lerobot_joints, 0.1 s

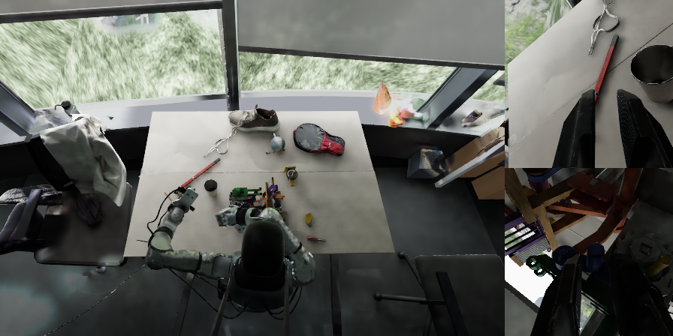R joints -140 13 118 24 13 -13 76, 263 66 131, 56 -41 -72, -13 81 -57, 20. L joints -20 117 -57 -11 -72 -29 3, 303 297 156, 89 -15 -43, -36 -80 -48, 15. Camera -92 37 1154, 46 1 -89, 7 -100 2
{"right_j1.pos": -140.1, "right_j2.pos": 13.4, "right_j3.pos": 118.5, "right_j4.pos": 24.2, "right_j5.pos": 13.4, "right_j6.pos": -12.9, "right_j7.pos": 76.3, "right_grip.pos": 25, "left_j1.pos": -19.7, "left_j2.pos": 116.8, "left_j3.pos": -57.0, "left_j4.pos": -11.1, "left_j5.pos": -71.6, "left_j6.pos": -28.7, "left_j7.pos": 2.6, "left_grip.pos": 19}

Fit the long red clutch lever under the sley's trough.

{"right_j1.pos": -140.0, "right_j2.pos": 13.6, "right_j3.pos": 118.8, "right_j4.pos": 24.7, "right_j5.pos": 13.4, "right_j6.pos": -12.9, "right_j7.pos": 76.7, "right_grip.pos": 24, "left_j1.pos": -19.7, "left_j2.pos": 116.8, "left_j3.pos": -57.0, "left_j4.pos": -11.1, "left_j5.pos": -71.6, "left_j6.pos": -28.7, "left_j7.pos": 2.6, "left_grip.pos": 19}
